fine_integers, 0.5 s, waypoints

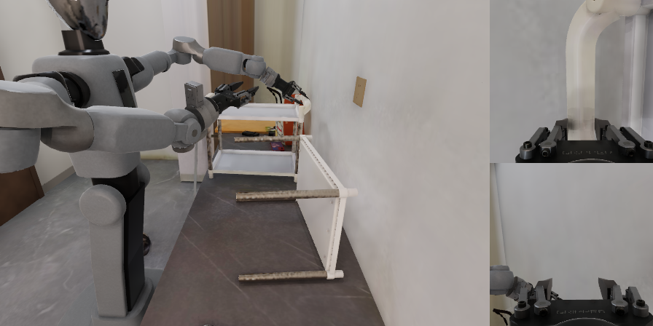R 475 23 516, 56 79 24, 83 -54 -15, 58. L 731 504 372, 84 6 -54, -54 3 -84, 32. Camera 514 -856 646, -5 91 -41, 100 6 0
47473,2327,51649,-14314,-6033,-16775,5803,73055,50414,37219,-15955,15933,-8101,3197

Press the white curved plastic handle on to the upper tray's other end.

47480,2328,51629,-14312,-6037,-16777,5832,72924,50400,37636,-16426,16402,-7567,4604
